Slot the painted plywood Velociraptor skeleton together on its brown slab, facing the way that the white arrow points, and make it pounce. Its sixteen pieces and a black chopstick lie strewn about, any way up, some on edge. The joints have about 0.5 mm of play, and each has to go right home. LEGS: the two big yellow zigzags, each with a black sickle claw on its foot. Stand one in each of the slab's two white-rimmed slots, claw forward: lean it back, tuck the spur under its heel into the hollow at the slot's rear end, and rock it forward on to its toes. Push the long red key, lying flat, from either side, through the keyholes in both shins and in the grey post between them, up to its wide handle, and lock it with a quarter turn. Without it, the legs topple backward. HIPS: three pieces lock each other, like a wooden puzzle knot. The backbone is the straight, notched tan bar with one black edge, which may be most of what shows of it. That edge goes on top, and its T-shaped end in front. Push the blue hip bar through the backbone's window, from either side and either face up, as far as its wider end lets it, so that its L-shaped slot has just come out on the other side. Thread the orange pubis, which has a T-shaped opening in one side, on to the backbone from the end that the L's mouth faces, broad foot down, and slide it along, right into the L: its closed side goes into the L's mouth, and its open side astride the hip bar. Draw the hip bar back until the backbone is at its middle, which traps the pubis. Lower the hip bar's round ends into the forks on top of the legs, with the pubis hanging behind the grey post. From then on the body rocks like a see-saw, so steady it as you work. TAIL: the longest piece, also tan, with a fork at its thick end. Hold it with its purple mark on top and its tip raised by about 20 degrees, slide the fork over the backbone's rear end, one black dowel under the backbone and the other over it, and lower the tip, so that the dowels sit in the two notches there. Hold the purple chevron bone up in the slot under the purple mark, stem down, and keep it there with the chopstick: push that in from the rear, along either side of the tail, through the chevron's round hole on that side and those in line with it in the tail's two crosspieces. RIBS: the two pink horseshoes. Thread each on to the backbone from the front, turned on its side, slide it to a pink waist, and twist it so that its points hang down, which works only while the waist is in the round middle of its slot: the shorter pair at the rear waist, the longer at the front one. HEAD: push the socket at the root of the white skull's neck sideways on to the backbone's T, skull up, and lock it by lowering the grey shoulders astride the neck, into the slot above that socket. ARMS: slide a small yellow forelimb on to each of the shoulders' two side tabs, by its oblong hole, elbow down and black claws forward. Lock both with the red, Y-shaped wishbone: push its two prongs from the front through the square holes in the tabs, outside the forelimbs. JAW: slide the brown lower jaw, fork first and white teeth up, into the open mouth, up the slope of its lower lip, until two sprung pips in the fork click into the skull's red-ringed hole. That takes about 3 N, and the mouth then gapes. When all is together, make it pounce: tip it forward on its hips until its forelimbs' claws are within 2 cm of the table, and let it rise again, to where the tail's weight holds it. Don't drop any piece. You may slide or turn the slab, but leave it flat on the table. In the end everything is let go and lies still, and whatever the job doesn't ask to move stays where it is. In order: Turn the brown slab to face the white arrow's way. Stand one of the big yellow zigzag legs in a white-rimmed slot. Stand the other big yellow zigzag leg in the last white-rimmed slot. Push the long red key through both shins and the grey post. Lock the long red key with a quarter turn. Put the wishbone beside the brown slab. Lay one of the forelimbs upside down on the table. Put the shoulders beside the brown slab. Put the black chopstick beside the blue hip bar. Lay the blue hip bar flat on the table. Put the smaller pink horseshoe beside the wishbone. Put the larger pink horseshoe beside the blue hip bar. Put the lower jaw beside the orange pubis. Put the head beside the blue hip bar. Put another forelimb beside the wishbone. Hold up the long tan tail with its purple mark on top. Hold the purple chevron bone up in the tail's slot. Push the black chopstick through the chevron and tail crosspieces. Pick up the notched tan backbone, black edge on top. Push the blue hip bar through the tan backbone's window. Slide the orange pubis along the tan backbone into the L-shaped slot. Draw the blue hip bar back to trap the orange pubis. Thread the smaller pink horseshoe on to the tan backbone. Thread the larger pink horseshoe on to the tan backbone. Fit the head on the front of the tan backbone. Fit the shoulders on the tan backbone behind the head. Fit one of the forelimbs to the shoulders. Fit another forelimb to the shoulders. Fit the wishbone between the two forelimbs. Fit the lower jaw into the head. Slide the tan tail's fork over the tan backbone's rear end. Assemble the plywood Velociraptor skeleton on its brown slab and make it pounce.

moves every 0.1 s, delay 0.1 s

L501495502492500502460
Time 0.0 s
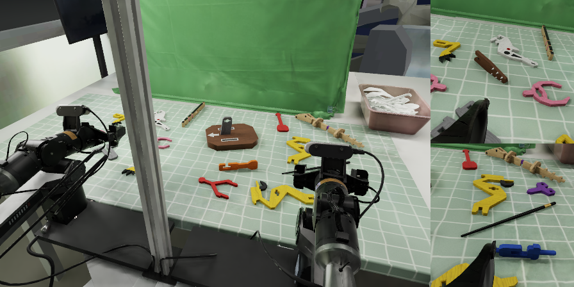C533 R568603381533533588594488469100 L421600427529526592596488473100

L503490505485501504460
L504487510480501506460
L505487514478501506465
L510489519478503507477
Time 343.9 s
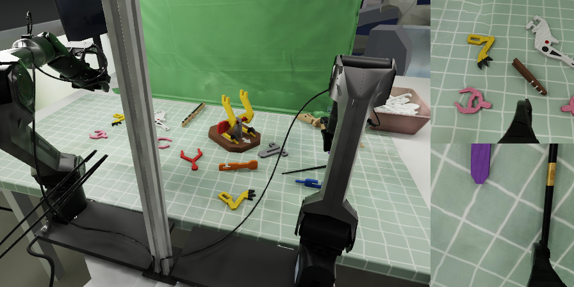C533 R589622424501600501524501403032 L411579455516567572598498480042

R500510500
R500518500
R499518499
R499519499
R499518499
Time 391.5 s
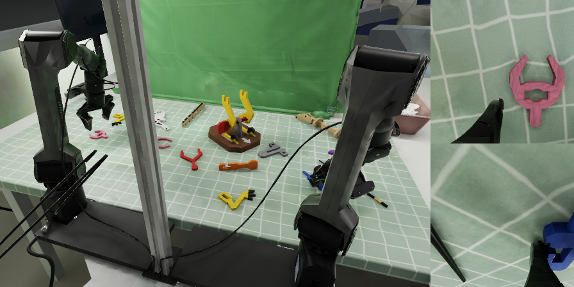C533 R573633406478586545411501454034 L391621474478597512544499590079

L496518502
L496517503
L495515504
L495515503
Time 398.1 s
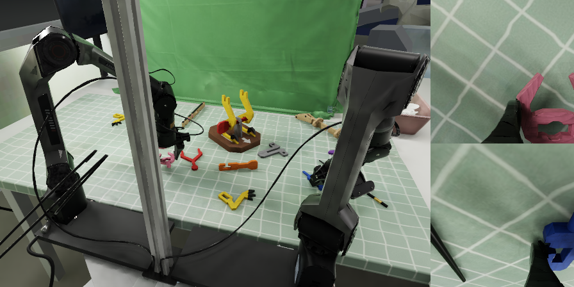C533 R573633406478586545411501454034 L461627426491597523595501532055

L512494479503508498490
L510494483503507498490
L508493489502505498490
L506496494502503497490
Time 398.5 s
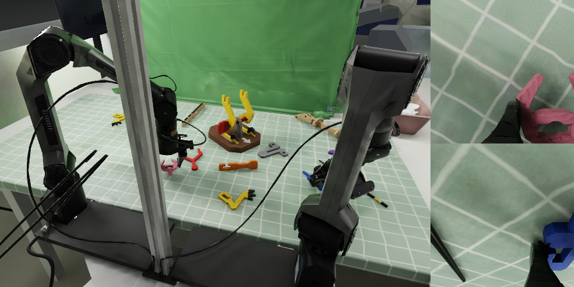C533 R573633406478586545411501454034 L464628419493597524597501523055

L504498498502502497490
L504501500502501498490
L504501501
L504503501
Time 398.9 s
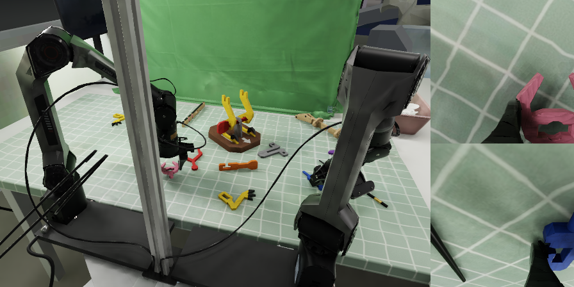C533 R573633406478586545411501454034 L465629417495597524598500522055

L502504500
L502501500
L502498501
L502496501
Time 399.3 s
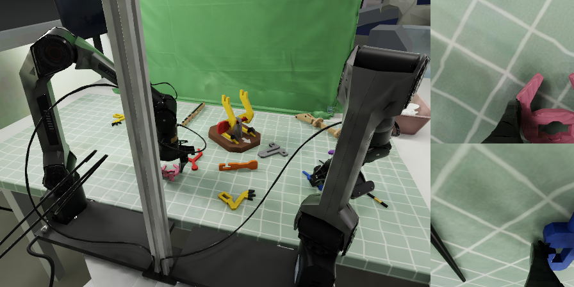C533 R573633406478586545411501454034 L466631417495597525598499522055

L502496501
L502496501
L502496501
L501496501
L501497501
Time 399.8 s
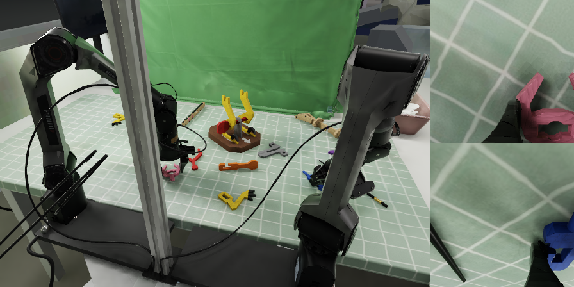C533 R573633406478586545411501454034 L466631417496597525598499521055

L501497501
L501497501
L501497501
L500498501
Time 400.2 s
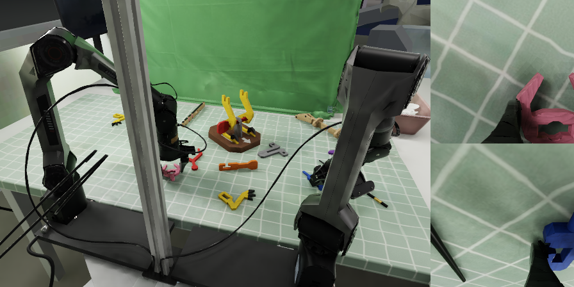C533 R573633406478586545411501454034 L466631417496597526598499521055

hold
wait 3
L500502500
L500505500
L500507500
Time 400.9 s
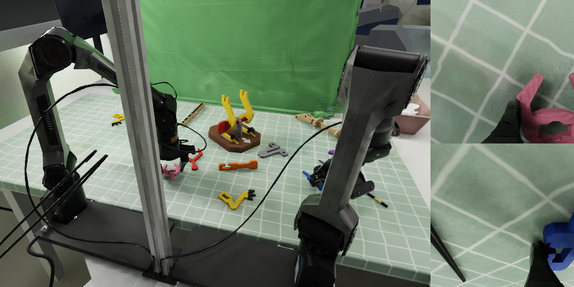C533 R573633406478586545411501454034 L466631417496597526598498521055

L500509500
L500510499
L499511499
L499511499
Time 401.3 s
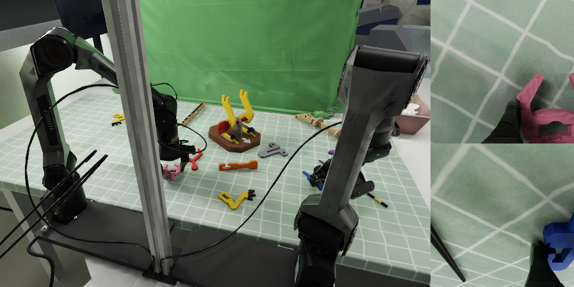C533 R573633406478586545411501454034 L466631418496596527598498521055

L498511499
L498509498
L498508498
L498507498
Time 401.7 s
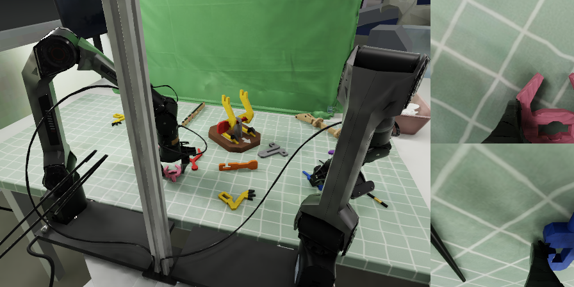C533 R573633406478586545411501454034 L467633418497596527598497521055

L497507498
L497506498
L497506498
L498505499
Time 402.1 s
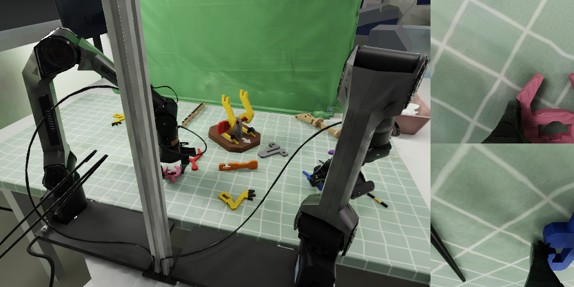C533 R573633406478586545411501454034 L466633418496596526598498521055

L499503499
L499503499
L500500500
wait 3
L500500500500500500514
L500500500500500500512
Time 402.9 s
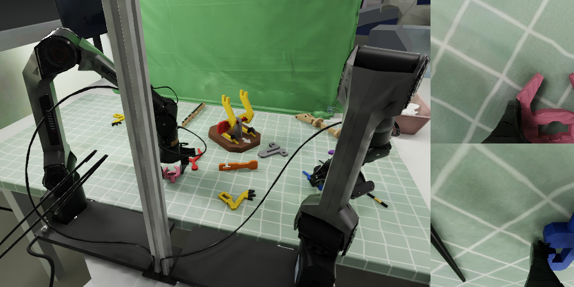C533 R573633406478586545411501454034 L466633418496596526598498521055

L500500500500500500510
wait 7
L500487497
L501473495
L500466496499502501524
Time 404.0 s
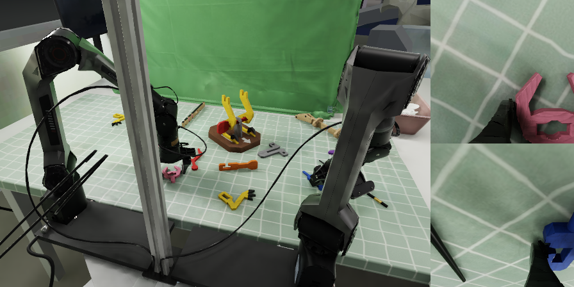C533 R573633406478586545411501454034 L466632418496596526598498521065

L500464497498504501524
L496475502494511503513
L493484508492516505500
L492491512490519505500
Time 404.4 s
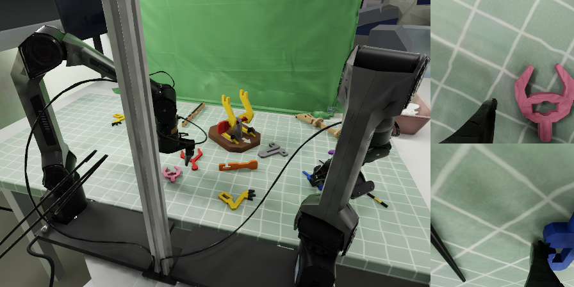C533 R573633406478586545411501454034 L465625417495597523599502513089

L492492512489521504500
L493493512489521503500
L493494511488522502500
L494494511489522500500
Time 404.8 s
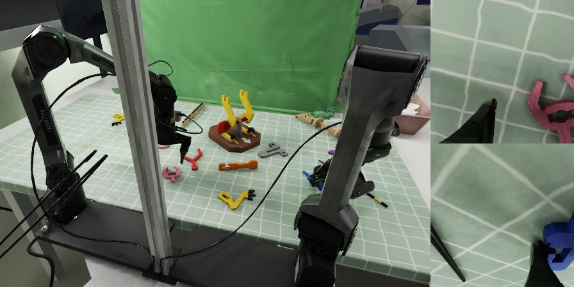C533 R573633406478586545411501454034 L462623422494599513599507490089

L495494511489523499500
L496493512490523497500
L497493512490523496500
L497493512491522494500
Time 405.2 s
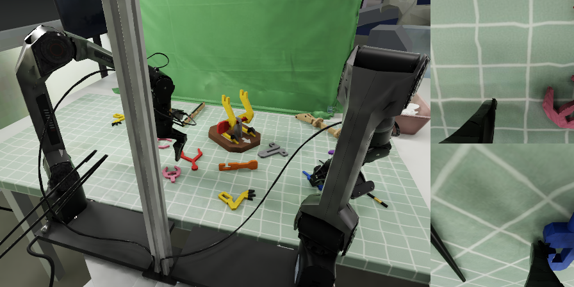C533 R573633406478586545411501454034 L460622426497600502594504465089

L497493512491522493500
L498493513492523491500
L499494514494523490500
L499495514495523489500
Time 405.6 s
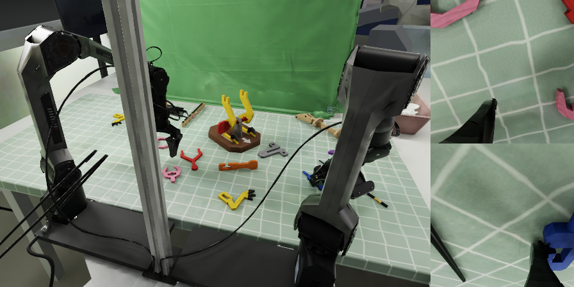C533 R573633406478586545411501454034 L458622430503600492582493444089

L499495515496522489500
L499495516498522488500
L499495517499522487500
L498496518501522486500
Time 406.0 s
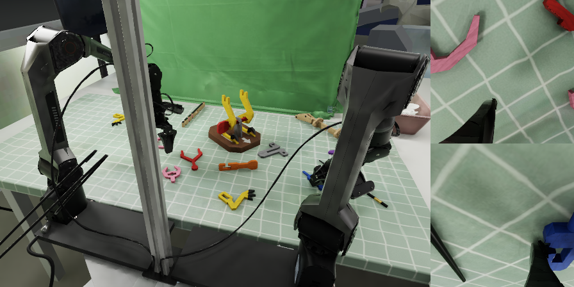C533 R573633406478586545411501454034 L457622435512598486565482426089

L498497519502522485500
L497497521504521485500
L498497523505521484500
L497497525508520484500
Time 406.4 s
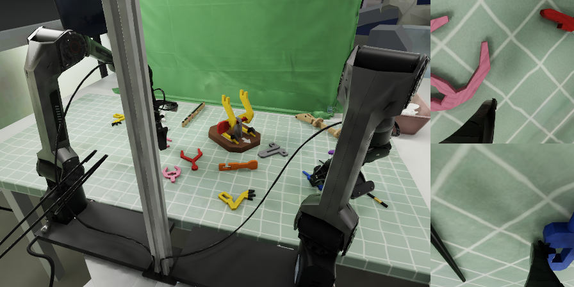C533 R573633406478586545411501454034 L455622440522596482542474413089

L496497526509519484500
L494496528511519485500
L493496529513518485500
L492495528514517487500
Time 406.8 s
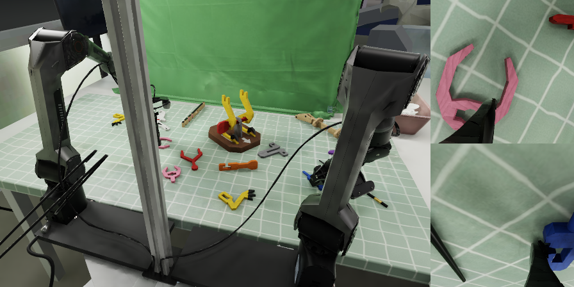C533 R573633406478586545411501454034 L452623447534593483518476405089

L493495525513514488500
L494495522511512490500
L495495518510509492500
L496494515509507494500
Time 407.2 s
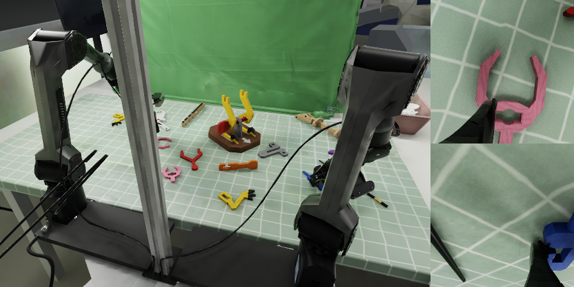C533 R573633406478586545411501454034 L448624454542590488501486401089

L497494514508505495500
L498495513507504495500
L498495512506504495500
L497495512506504495500
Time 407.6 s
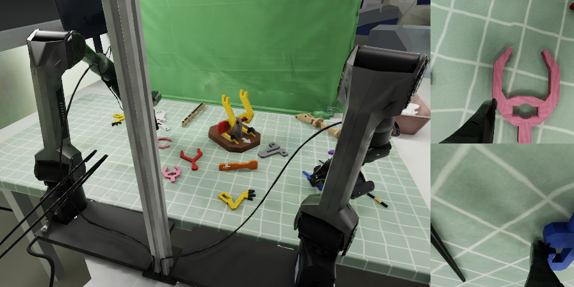C533 R573633406478586545411501454034 L447624457545589491494493400089

L498494511505503496500
L500494509504502497500
L502494506503501498500
L502494505
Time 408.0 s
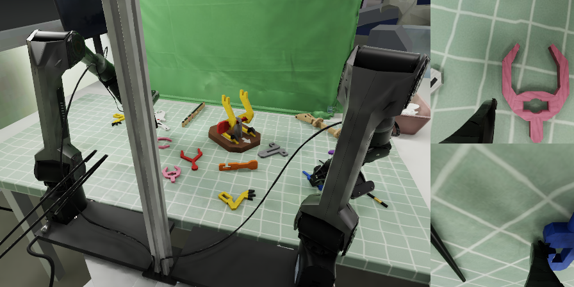C533 R573633406478586545411501454034 L445624459547588493489497401089

L502494504
L502494504
L502495503
L501496502
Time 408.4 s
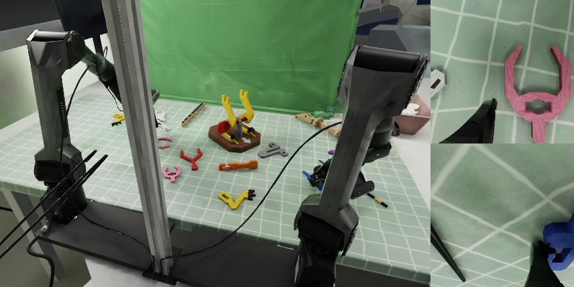C533 R573633406478586545411501454034 L446623460548587493490498401089

L501497501
L501498501
L500498500
hold
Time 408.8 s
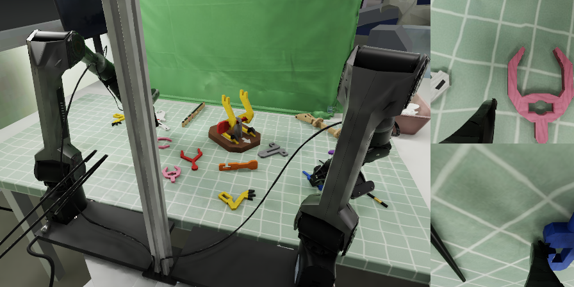C533 R573633406478586545411501454034 L446623460549587494490499401089

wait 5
L505509499
L509516499
L508517499
L508520498
L508520498
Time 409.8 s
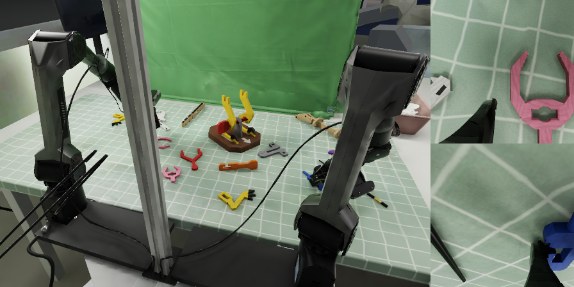C533 R573633406478586545411501454034 L447624460549587495490500400089

L508520498
L507519497
L505515497
L504514497
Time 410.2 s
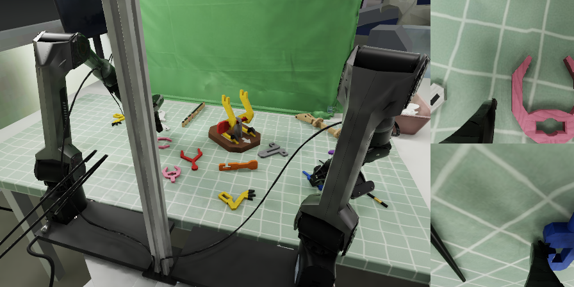C533 R573633406478586545411501454034 L449628460549587495490500400089

L503514498
L503516498
L503516497
L503513497
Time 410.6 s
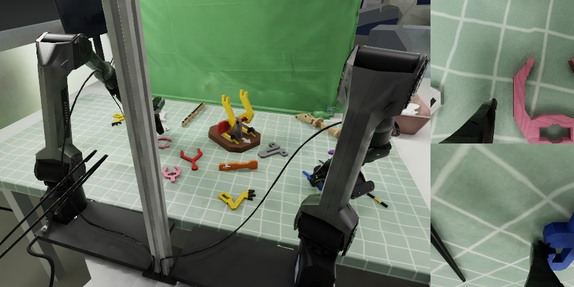C533 R573633406478586545411501454034 L450631460549587495490500400089

L502510497
L501508497
L501508497
L501508497
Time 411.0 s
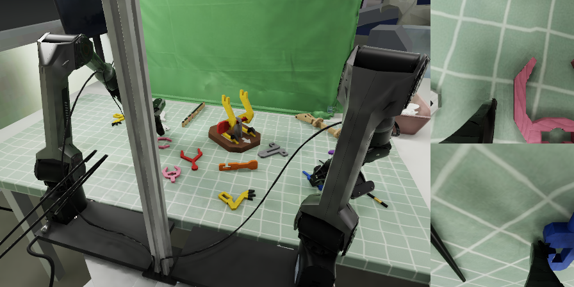C533 R573633406478586545411501454034 L451632460549587495490500400089

L501506498
L500504499
hold
hold
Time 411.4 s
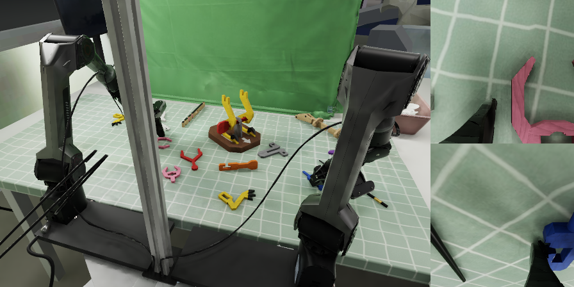C533 R573633406478586545411501454034 L451633460549587495490499400089

hold
L500500499500499500460
L500500499500499500460
L500500500500500500460
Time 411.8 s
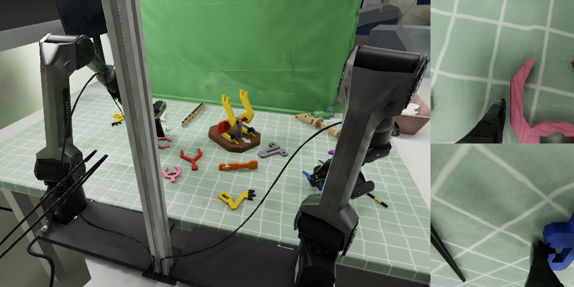C533 R573633406478586545411501454034 L451633459549587494491499400071

L499500501500500500460
L499500501500500500460
L499500501500500500460
hold
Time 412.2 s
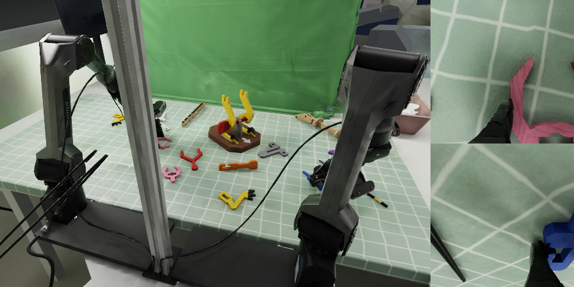C533 R573633406478586545411501454034 L451633459549587494491499400065

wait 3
R502488496 L500487500
R505475492 L500474500
R506471490500498499500 L513470496500502500490
R506473492501496497500 L527471492500504500490
R505479494501496497500 L533477490500504500490
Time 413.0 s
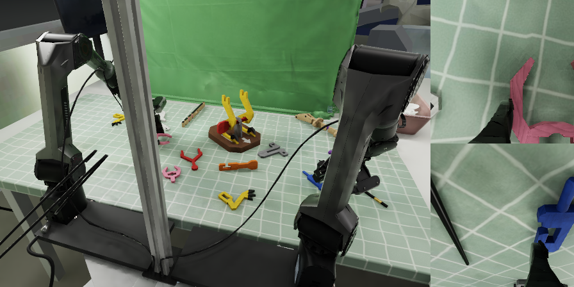C533 R574627403478587545412502453034 L452629460549587494490499401065

R505484497502494495500 L537481486500505500490
R505487499503491493500 L538482484500505500490
R506489500504489491500 L540482483500505500490
R505491501503491493500 L528485488500503500490
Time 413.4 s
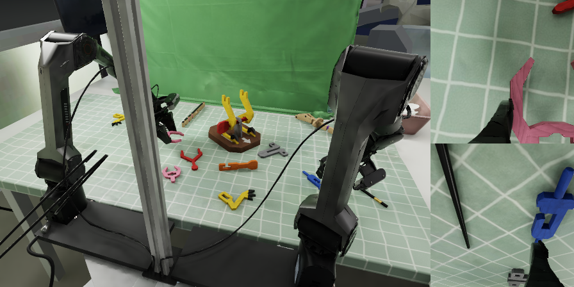C533 R575622402480587546415508448034 L464625455548587491484498401065

R506491501503491492500 L527484487500503500490
R506491501504490491500 L530483483501504500490
R506490501505488490500 L536481480501505500490
R505492501504491492500 L526484484501504499490
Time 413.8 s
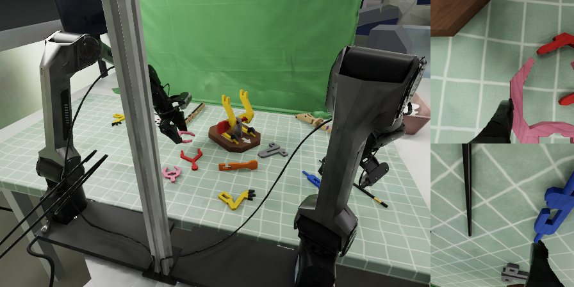C533 R576620402482587547422516440034 L474622450546588489480498402065

R506492501503492492500 L525484484501503499490
R506491501503491491500 L528483481501503499490
R507490501504489489500 L534481477501504499490
R506491502503491491500 L525484483501503499490
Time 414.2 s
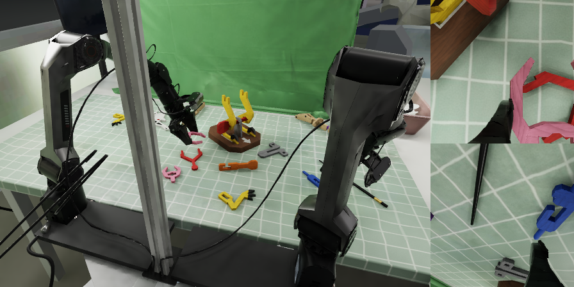C533 R576619402484586548430524433034 L483619444546588486475498403065

R507491502503491491500 L525484483501503499490
R507490502503490490500 L528484481501503499490
R508489502504488488500 L534483477501504498490
R506491502503491491500 L525487483500503499490
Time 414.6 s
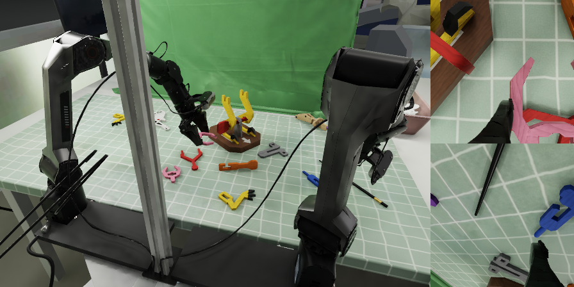C533 R577617402487586549439532428034 L492616438546588485471499404065

R506491502503491490500 L526490483500503499490
R507490502503491489500 L530492482500503499490
R508488502504489488500 L536492477500505500490
R507491502503492491500 L526493483500503500490
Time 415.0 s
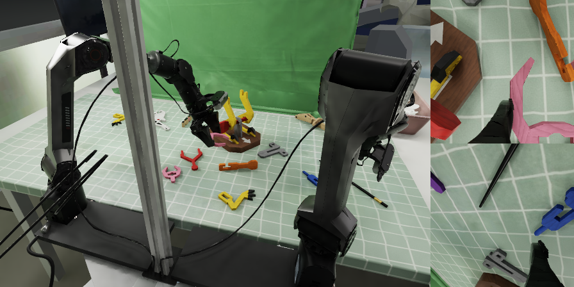C533 R578615402489586550449539423034 L502613432546587483467499406065

R507490502503491490500 L526495485500503500490
R507489502503490489500 L530498483499504500490
R508488503504489487500 L537498480499505499490
R507490503503492490500 L526498484499503500490
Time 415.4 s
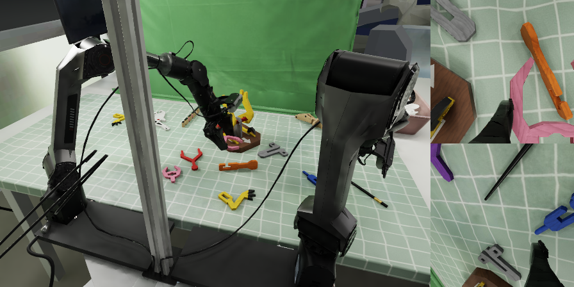C533 R579613402492585551461545420034 L512613427546587481462500407065

R507490502503491489500 L526499484500503500490
R508489502503490488500 L529501484500503500490
R509487502503489486500 L536503480500505500490
R508490503502492489500 L526501484500503500490
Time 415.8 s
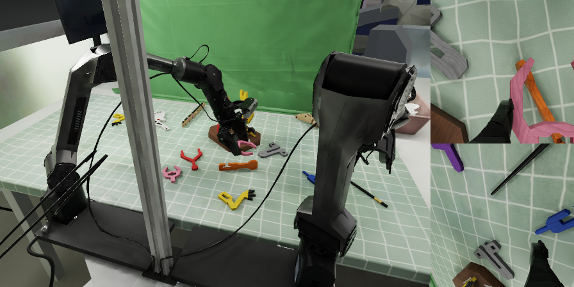C533 R580611402494585553473550418034 L522615422545587479458500409065

R508489503502492489500 L525502482500503500490
R508488503503491488500 L527503481500503500490
R508486502503489486500 L533505476500504500490
R508489502503492489500 L523503481499503500490
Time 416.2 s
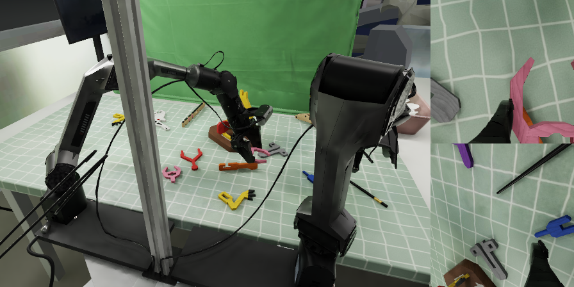C533 R581608402497584554486553416034 L531618416544587477455500411065

R508489502502492489500 L522503479499503500490
R508488503502491488500 L524504477500504500490
R508486503503489486500 L530505472500504499490
R508488502503492489500 L521503478500503500490
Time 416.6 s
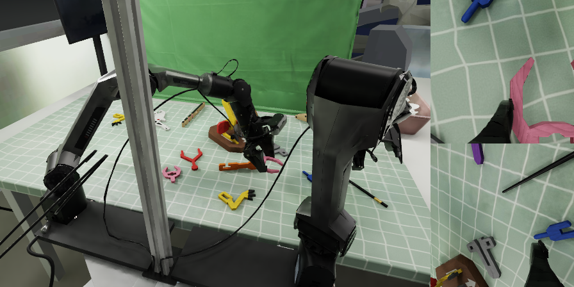C533 R582606402500583555498555417034 L539621409543587475451499413065

R507488502502492488500 L519504476500503500490
R507487503502491488500 L520504474500503500490
R508486502502490486500 L525506469500504499490
R508488502502492489500 L518503476
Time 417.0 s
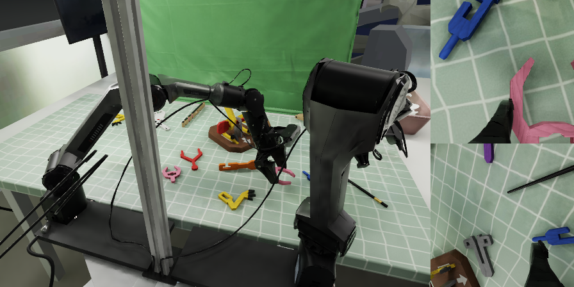C533 R583604402503582556512556418034 L546625401541587473447499415065

R508486502502490486500 L510508486
R508483502503488483500 L504513495
R509480502503485480500 L503509500
R509479501503484478500 L503504500
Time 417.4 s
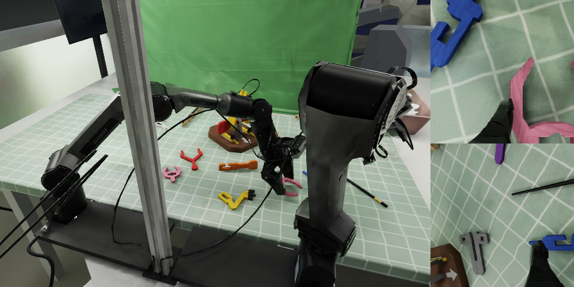C533 R584601401507581558528555421034 L549630396540587472445498416065

R509479501502484478500 L502498499
R509478501502484477500 L502494499
R509478501501485477500 L502494499
R509478501501485477500 L503493498
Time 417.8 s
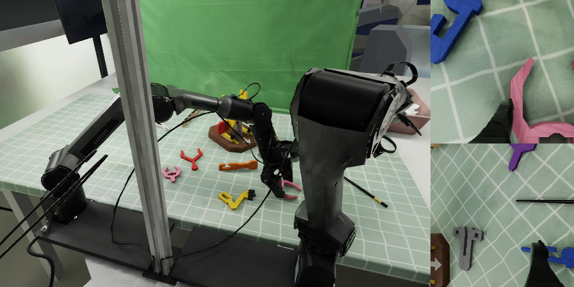C533 R585596401512578561552548429034 L549632396539588472445498416065

R509477500501485477500 L503494499
R508477500501485477500 L502494498
R507476500501486477500 L502494499
R507476500501486477500 L501495499
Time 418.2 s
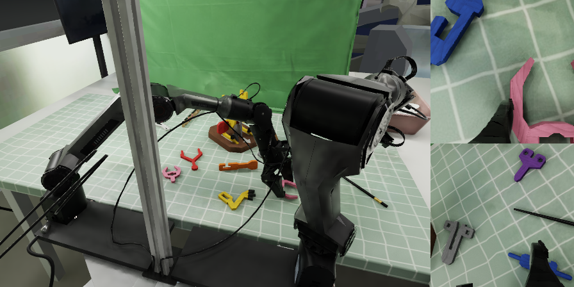C533 R586591401518575564572534440034 L550631396540587472445498416065

R508477500500487478500 L501497499
R507479500500489480500
R506481500500491482500
R506485500501494487500
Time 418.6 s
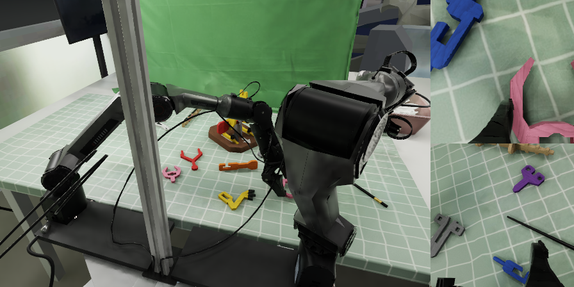C533 R587586400523571566585518450034 L550630396541587472445499416065

R506485501501495488500
R505484501501494488500
R505483501501494487500
R505483501501494487500
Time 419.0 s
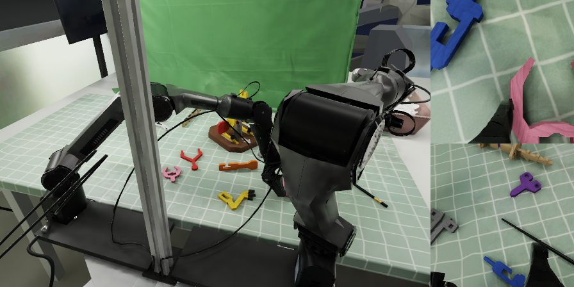C533 R588584400526569567590509457034 L550630396541587472445499416065

R505486501501496490500
R505489501501498493500
R505490501502499495500
R505491502502500496500
